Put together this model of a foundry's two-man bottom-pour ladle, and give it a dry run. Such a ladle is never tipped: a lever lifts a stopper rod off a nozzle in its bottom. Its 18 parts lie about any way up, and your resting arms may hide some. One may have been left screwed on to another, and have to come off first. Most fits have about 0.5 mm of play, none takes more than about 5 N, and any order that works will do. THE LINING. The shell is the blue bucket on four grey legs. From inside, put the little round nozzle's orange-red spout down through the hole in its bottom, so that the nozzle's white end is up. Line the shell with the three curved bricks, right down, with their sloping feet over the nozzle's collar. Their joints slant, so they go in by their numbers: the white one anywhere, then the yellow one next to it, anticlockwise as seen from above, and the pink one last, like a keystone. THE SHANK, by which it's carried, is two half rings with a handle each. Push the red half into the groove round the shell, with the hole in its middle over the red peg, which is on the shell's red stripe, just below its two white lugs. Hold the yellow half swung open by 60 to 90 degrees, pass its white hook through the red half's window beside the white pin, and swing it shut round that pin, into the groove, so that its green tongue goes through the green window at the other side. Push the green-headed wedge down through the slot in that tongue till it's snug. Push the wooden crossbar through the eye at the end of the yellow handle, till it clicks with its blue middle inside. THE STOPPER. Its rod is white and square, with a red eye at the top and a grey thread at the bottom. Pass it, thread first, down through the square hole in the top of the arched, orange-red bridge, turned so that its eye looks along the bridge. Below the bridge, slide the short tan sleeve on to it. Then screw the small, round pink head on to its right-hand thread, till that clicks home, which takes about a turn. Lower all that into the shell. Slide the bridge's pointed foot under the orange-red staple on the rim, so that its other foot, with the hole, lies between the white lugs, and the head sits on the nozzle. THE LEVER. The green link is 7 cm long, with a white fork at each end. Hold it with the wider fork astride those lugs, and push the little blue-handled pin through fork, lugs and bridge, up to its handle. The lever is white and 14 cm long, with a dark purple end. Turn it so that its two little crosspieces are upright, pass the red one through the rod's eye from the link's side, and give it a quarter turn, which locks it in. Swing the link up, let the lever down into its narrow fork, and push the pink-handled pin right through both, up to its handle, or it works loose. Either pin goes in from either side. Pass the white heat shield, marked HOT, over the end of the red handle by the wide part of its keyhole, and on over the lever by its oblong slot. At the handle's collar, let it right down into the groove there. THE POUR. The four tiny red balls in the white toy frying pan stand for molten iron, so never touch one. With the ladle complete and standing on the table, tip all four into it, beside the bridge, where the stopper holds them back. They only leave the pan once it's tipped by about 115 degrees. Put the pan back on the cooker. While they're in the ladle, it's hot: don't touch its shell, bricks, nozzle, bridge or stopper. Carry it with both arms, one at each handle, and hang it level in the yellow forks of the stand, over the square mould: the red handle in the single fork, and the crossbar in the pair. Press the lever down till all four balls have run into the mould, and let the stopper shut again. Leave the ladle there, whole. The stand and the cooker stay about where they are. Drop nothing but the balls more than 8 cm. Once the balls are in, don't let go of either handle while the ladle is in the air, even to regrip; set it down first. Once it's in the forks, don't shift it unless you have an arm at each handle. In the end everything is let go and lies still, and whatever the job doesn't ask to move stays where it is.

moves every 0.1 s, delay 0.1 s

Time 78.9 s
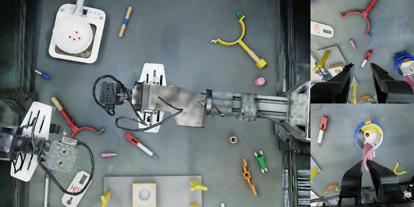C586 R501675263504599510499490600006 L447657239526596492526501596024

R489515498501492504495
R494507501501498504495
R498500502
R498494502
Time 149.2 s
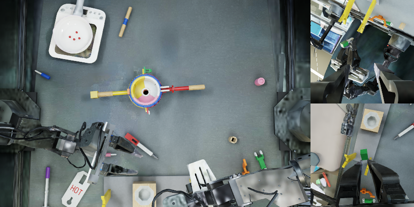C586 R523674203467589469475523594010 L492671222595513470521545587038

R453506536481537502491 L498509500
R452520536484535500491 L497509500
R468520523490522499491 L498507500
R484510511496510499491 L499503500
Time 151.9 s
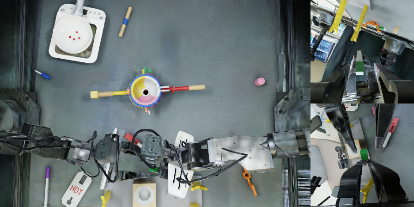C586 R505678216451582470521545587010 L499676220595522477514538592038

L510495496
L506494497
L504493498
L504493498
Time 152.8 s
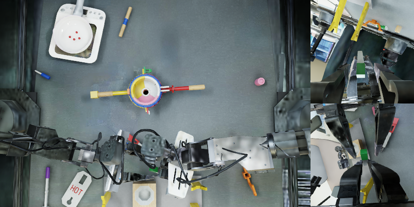C586 R505678216451582470521545587010 L502675219595521476515537592038

hold
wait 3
L500500499500500500467
L500500499500500500467
L500500500500500500479
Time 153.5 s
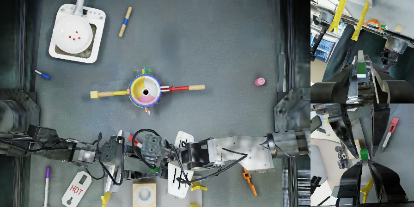C586 R505678216451582470521545587010 L502675219595521476515537592012

L500500500500500500494
L500500500500500500494
L500500500500500500494
hold
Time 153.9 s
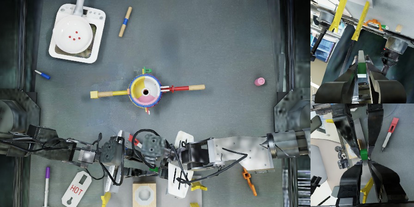C586 R505678216451582470521545587010 L502675219595521476515537592012

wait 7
R499499500500500501514
R500500500500500500509
R500499500500500500506
hold
hold
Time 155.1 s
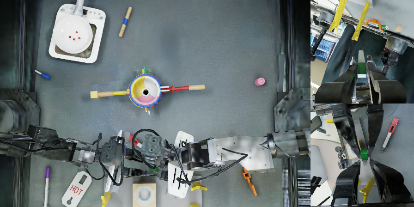C586 R505678216451582470521545587019 L502675219595521476515537592012

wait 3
R506491503
R512480507
R517477523503498502510
R519481540506497502509
R517501560511495503506 L488493513503498501490
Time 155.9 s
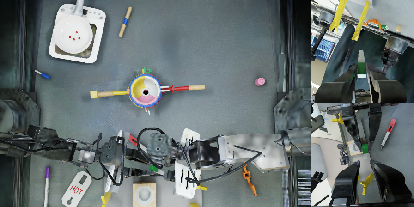C586 R509671220450581470518544588024 L502675219595521476515537592012

R514518570515494503500 L475486525506497502490
R513531573516493502500 L477491546519496510490
R514535571516493502500 L485503562529495518490
R519537569516493501500 L494510565535499523490
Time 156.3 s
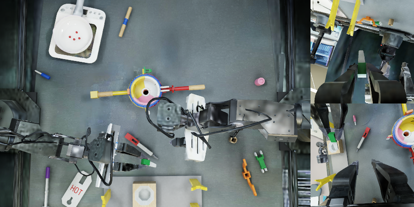C586 R513676246448583482505525597027 L496671230593534484511517598012

R522538567516493500500 L500507558534504523490
R527540565516493498500 L501504553533511525490
R531542563516493497500 L499503552532514526490
R523532541510496496500 L496499549523518528490
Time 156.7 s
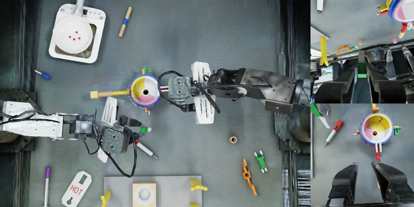C586 R520687270447585494493502600027 L495673249577564495524477594012

R513519518503500497500 L493497547518521530490
R506511501 L490491543512527529490
R504510498 L488487539507531527490
R504510498 L488484535501534522490
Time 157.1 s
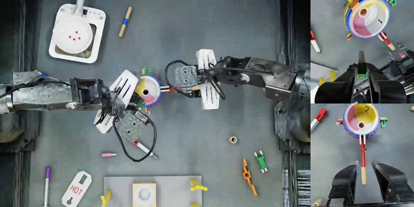C586 R522689275448585497493499600027 L492671264547587489564475573012

R504510498 L489483533496536519490
R504508498 L492486534491537515490
R502504499 L495490535488538512490
R501502499 L505509537485534508490
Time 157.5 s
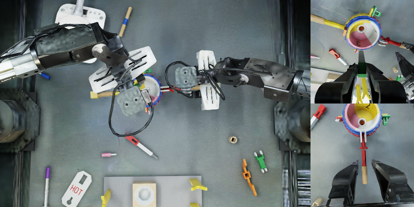C586 R523691275449586497493500600027 L490666276518593468594493534012

L514525538484529505490
L518535529488517503490
L516537520492507502490
L510531508496502501490
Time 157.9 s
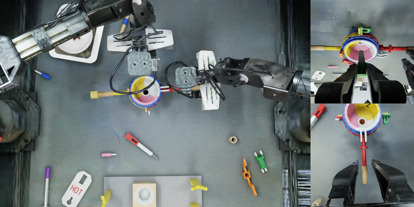C586 R523692275449586497493500600027 L495676286504588453600501510012

L504526503
L501513501
L498506499
L496500499
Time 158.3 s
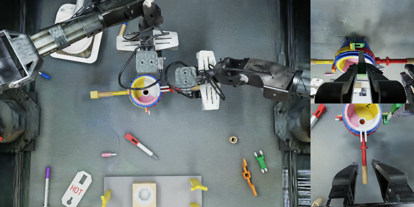C586 R523692275449586497493500600027 L498685288504587452600500508012

L495500499
L496499499
L497498499
L497498500
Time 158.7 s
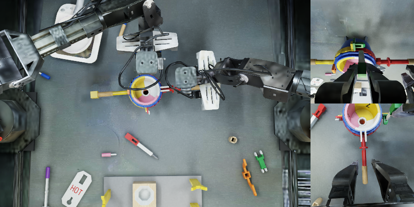C586 R523692275449586497493500600027 L497685287503587451600501508012

L498498501
L499498501
L500497501
L500498500
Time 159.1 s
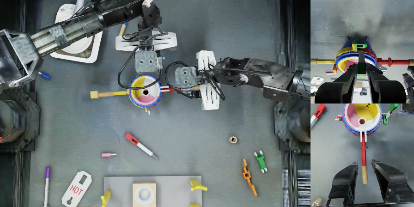C586 R523692275449586497493500600027 L497685287503587450600502508012

L500498500
L500498500
hold
hold
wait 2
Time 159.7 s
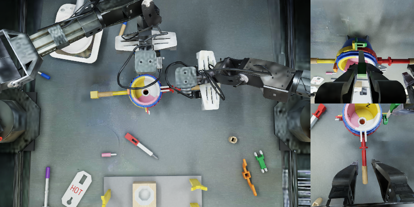C586 R523692275449586497493500600027 L497685287503587450600501508012

hold
R496506500
R492514500
R490518499
R489517498
R490513498
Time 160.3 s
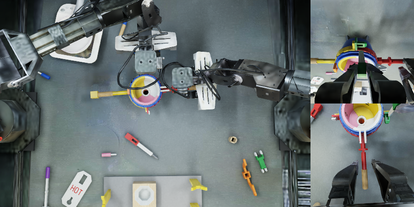C586 R521697275450586497494500600027 L497685287503587450600501508012

R491509498
R493503499
R495499500
R496498500
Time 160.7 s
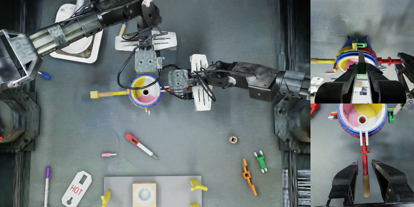C586 R520700274450587496494501600027 L497685287503587450600501508012

R496497500
R496497500
R496497500
R497499500
R498499500
hold
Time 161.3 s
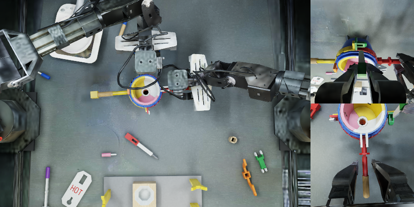C586 R519699274450586497493500600027 L497685287503587450600501508012

hold
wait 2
R500500501500500500473
R500500501500500500473
R500500500500500500486
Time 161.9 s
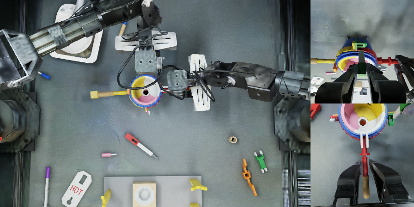C586 R519699274449586496493500600010 L497685287503587450600501508012

R500500500500500500491
R500500500500500500491
R500500500500500500491
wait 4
L501502500
L500504501501501501490
L500504501
L500503500
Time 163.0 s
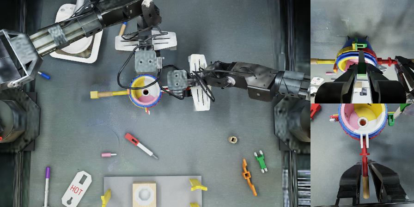C586 R519699274449586496493500600011 L497685288503587451600502508012

L501502499
L501502499
L501502499
L501502499
L501502499
L501502500
L501502500
L501502500
hold
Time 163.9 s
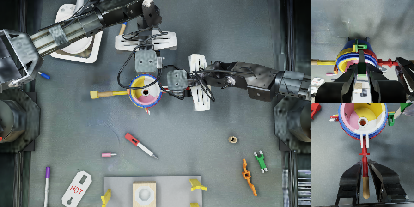C586 R519699274449586496493500600011 L497686288502587451600502508012

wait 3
L500501499
L500502499
L500503498
L499504498
L498504498
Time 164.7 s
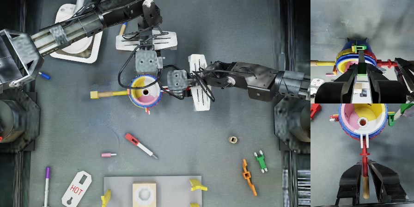C586 R519699274449586496493500600011 L497686288503587451600501508012

L496504498
L496503498
L497503498
L497501499
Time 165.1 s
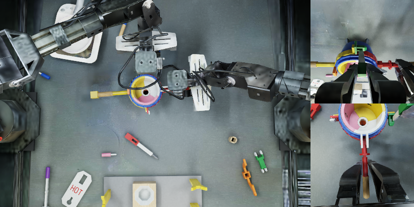C586 R519699274449586496493500600011 L497687288502587451600502508012

L498501499
L498500499
hold
hold
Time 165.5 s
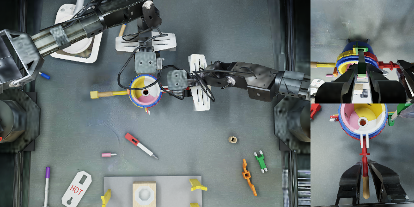C586 R519699274449586496493500600011 L496688288502587451600502508012

L500498500
L500498500
hold
hold
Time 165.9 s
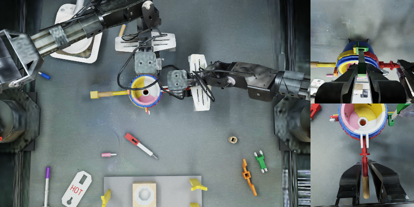C586 R519699274449586496493500600011 L496687288502587451600502508012

hold
L500502500
L500504500
L500505500
L500506500
L500507500
L499507500
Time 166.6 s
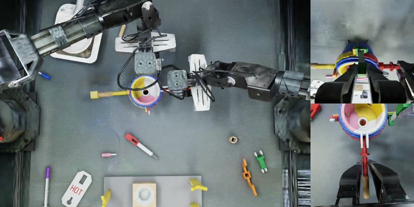C586 R519699274449586496493500600011 L496689288503587451600501508012

L500508500
L500509500
L499509500
L499511500
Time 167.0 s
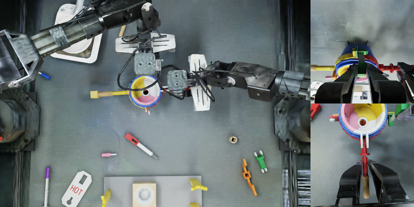C586 R519699274449586496493500600011 L496690288503587451600501508012

L499512500
L499511500
L499512500
L499513500
